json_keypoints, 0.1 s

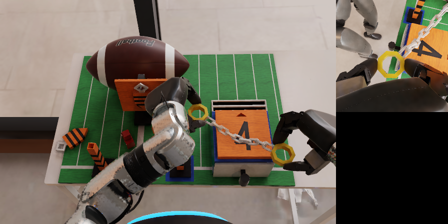R 258 -197 168, -9 53 -84, 98 19 2, 39, tips -14 60 129, -15 108 127, -48 44 59. L 361 -44 159, 3 -58 -81, 100 8 -3, 39, tips 11 63 125, 12 111 132, 47 44 55. Camera 3 -6 757, 52 3 -85, -3 -100 -5
{"right": {"points": [268.2, -260.6, 269.5, 228.8, -202.5, 167.8, 286.5, -191.2, 168.9], "thumb": [-13.7, 60.2, 129.4], "index": [-14.8, 107.6, 126.7], "middle": [-48.2, 43.9, 58.9]}, "left": {"points": [357.6, 26.4, 256.6, 390.0, -41.4, 158.5, 331.6, -46.2, 160.0], "thumb": [10.6, 62.9, 124.7], "index": [11.6, 110.7, 132.0], "middle": [47.4, 44.3, 54.9]}}

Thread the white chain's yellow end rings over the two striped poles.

{"right": {"points": [281.0, -230.7, 274.8, 252.6, -170.3, 174.5, 271.8, -164.6, 174.6], "index": [-14.9, 107.7, 126.7]}, "left": {"points": [343.9, 60.3, 269.9, 363.7, -7.4, 172.3, 344.0, -10.6, 172.5], "index": [11.6, 110.9, 132.0]}}
